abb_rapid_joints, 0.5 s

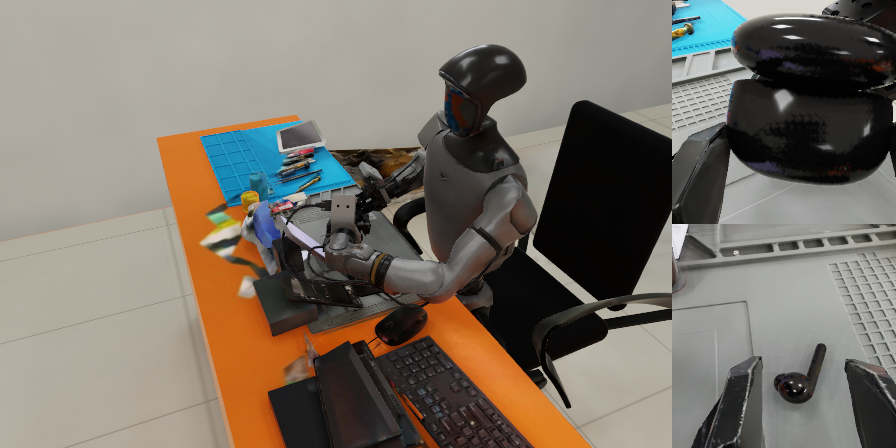R joints 56 -34 4 -55 32 10 -24, 170 -211 36, 88 -13 -46, -15 -99 0, 33. L joints -60 17 -61 23 -47 4 -66, 189 -140 75, -51 -85 -15, -86 51 7, 59. Camera 552 701 723, -29 -75 -59, -93 36 0
T_ROB_R: MoveAbsJ [55.5,-34.3,4.3,-55.2,31.9,10.2,-24.1], vmax, fine, tool0;
T_ROB_R: g_MoveTo 33.2;
T_ROB_L: MoveAbsJ [-60.0,16.6,-61.4,22.6,-47.2,3.9,-65.6], vmax, fine, tool0;
T_ROB_L: g_MoveTo 58.5;

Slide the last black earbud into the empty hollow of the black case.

T_ROB_R: MoveAbsJ [52.9,-30.1,13.7,-52.0,24.4,5.9,-31.1], vmax, fine, tool0;
T_ROB_R: g_MoveTo 34.0;
T_ROB_L: g_MoveTo 48.3;
